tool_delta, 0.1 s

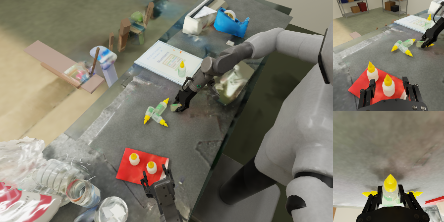R 47 738 490, -48 87 -10, 20 -1 -98, 30. L -37 630 172, -32 31 90, 94 0 34, 56. Camera 761, 0 84 54, 100 0 0

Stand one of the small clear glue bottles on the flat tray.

R492494465495501513484 L500500500500500500501
